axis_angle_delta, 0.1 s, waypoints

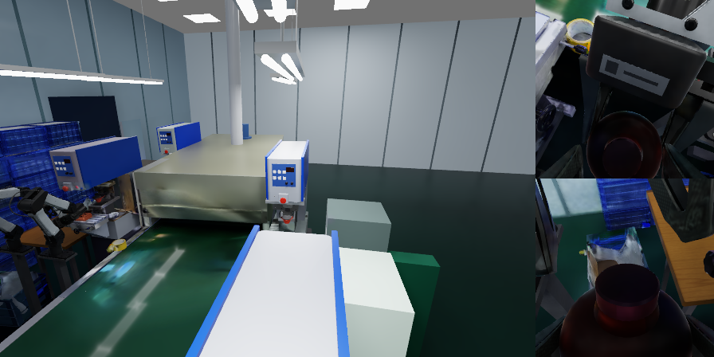R 167 8 270, 0 90 -45, 100 -4 -8, 69. L 173 32 334, 16 -74 -66, -93 -34 16, 49. Camera -1129 -1723 1119, 93 19 -31, 20 -98 0

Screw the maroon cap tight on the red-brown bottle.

right position: 1.7 -0.1 0.3; rotation: -0.16 -0.44 -0.88 9.5; gripper: 5.5
left position: 1.3 0.1 -0.4; rotation: 0.00 0.30 0.95 16.4; gripper: 4.9
